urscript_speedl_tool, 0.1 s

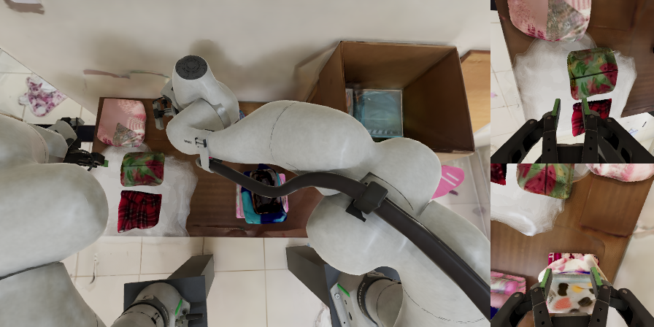R -142 826 303, -14 99 -4, -25 1 97, 66. L -458 852 179, 25 97 2, 97 -25 1, 39. Camera 1016, 4 98 21, 100 -4 0

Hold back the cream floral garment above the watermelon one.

speedl(in_tool([0.000, 0.000, 0.000, 0.00, 0.00, 0.00]), a=5) # right
rq_move(70) # right
speedl(in_tool([0.000, 0.000, 0.000, 0.00, 0.00, 0.00]), a=5) # left
rq_move(144) # left
